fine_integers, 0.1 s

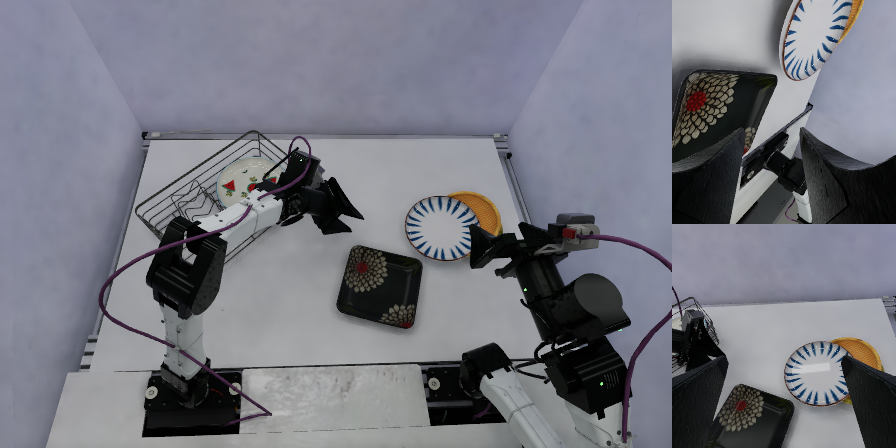R 186 -278 387, 99 12 3, 12 -98 -16, 92. L 354 -48 145, 23 -74 -63, 24 -59 77, 44. Camera -154 27 963, 52 -4 -85, -3 -100 2
18601,-27797,38709,-20609,394,-21044,9200,35428,-4841,14530,22264,3982,1282,4429

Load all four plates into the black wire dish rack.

18598,-27795,38728,-20601,391,-21050,9200,35951,-11292,10790,22135,2895,1291,4444
